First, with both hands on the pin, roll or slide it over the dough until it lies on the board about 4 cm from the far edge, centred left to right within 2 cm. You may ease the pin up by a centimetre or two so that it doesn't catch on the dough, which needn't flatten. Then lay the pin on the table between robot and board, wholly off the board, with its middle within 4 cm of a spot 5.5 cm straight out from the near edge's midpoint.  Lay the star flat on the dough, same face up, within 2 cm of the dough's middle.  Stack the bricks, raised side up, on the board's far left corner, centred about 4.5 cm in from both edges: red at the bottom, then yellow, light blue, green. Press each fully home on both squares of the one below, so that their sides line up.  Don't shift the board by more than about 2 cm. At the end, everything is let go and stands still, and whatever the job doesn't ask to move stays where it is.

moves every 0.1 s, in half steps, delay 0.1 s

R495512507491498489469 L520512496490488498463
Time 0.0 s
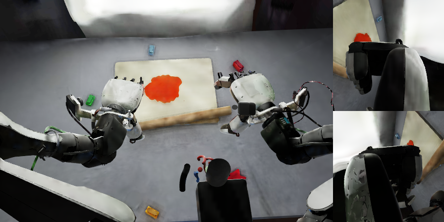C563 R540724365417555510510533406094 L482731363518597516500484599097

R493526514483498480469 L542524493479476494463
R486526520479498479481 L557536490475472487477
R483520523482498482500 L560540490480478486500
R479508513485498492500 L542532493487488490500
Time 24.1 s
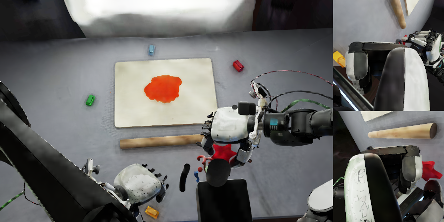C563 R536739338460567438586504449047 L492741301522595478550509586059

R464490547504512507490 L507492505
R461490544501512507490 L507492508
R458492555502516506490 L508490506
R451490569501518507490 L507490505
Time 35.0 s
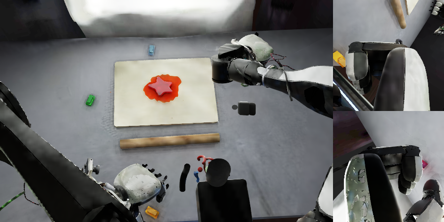C563 R558748413464574556416500446050 L492741301522595477550509586060

R498514501 L507492505
R497514503 L507492505
R497512503 L505492506
R497510503 L507490508
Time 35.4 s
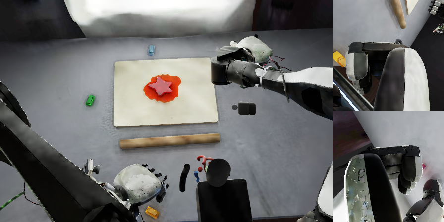C563 R558750413465575556416501446050 L492741301522595477550509586060

R498510504 L507492508
R500510503 L507492505
R498510501 L507492505
R497510503 L507490505
R497510503 L508490506
R497510503 L507492505
R498510501 L507492505
R498510501 L507492505
R498510501 L507490508
R497510503 L507490508
R497510503 L504494505
R500510503 L505494503
R498510501 L505494503
R498510501 L505494503
R497510503 L505494503
R497510503 L505494503
R498510501 L504494505
R498510501 L504494505
R498510504 L504494502
R497510503 L504494502
R498510501 L504496502
R498510501 L503496503
R498510501 L503496503
R497510503 L503496503
R498510501 L503496503
R498510501 L503496503
R500510503 L503496500
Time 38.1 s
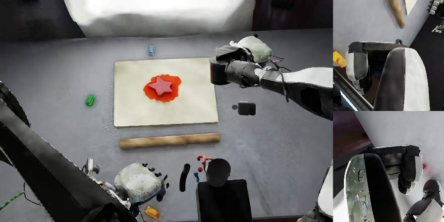C563 R558750413465575556416501446050 L492741302522595478551508586060

R500510503 L503498500
R498510501
R498510501
R498510501
R497506503500500503460
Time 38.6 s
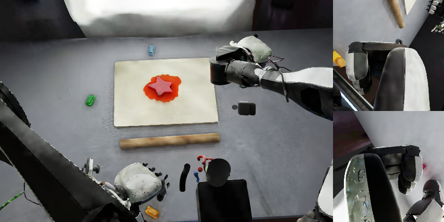C563 R557750413465575556416501446043 L492741302523595478551507586060

R498500501500500503460
R500500500500500500466
R500500500500500500487
R499500498500500500490
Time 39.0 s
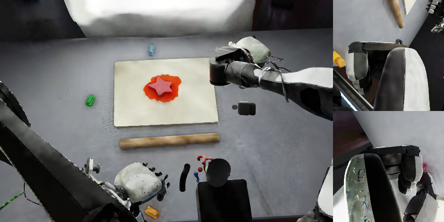C563 R556750413464575556416500445014 L493741302523595478551507586060

R500500500500500500490
R501474502500502500490
R501448502
R477428504504494505490
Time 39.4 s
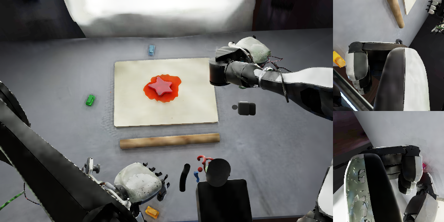C563 R556748411465577553417500445014 L493741302523595478551507586060

R455416509505484506490
R434440506505482506490
R423464506507484508490
R418482502505484506490
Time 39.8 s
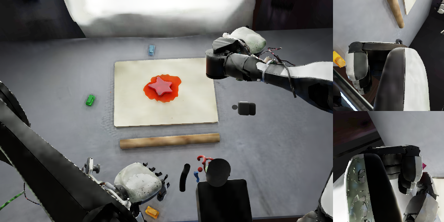C563 R548737413458574552422501437014 L493741302523595478551507586060

R410492496501482504490
R407494496501482504490
R407492499502482506490
R409492499504482505490
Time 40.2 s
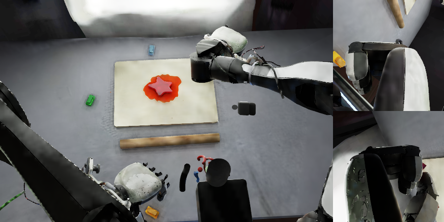C563 R533738411451574546430499428014 L493741302523595478551507586060

R409492499504482505490
R408494497502482506490
R407492499502482506490
R408492497502482506490
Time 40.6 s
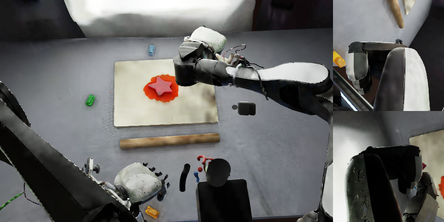C563 R516738411444573540440499420014 L493741302523595478551507586060

R408492497504482505490
R408492497504482505490
R407492496502482506490
R405490497502482506490
